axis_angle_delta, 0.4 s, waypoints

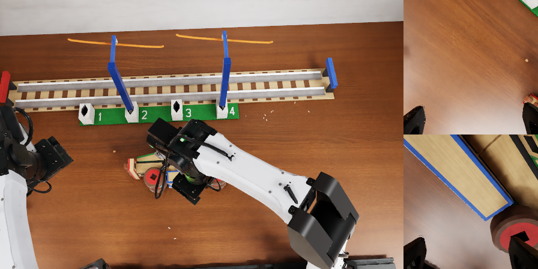R 219 17 112, -5 -7 -100, 75 -66 1, 68. L 249 355 187, 25 12 -96, 62 -78 6, 79. Camera 29 22 899, 37 -1 -93, -4 -100 0

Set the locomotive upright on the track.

right position: -1.7 -7.9 0.9; rotation: -0.45 0.64 -0.63 10.5; gripper: 6.8
left position: 4.7 -5.9 2.0; rotation: -0.27 0.27 -0.92 10.9; gripper: 8.0
